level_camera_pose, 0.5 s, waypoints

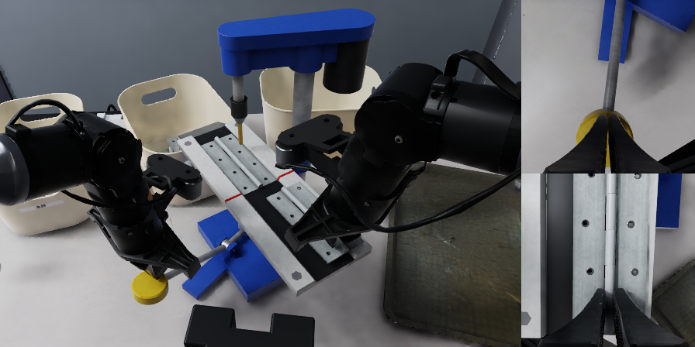R 87 398 328, -13 96 24, 84 -2 55, 7. L -139 474 335, 7 99 11, 84 0 -55, 0. Camera 597, 0 68 74, 100 0 0
R522600332487596524584498555007 L465619334507599511584500445000

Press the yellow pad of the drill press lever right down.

R516597330483595527584499554000
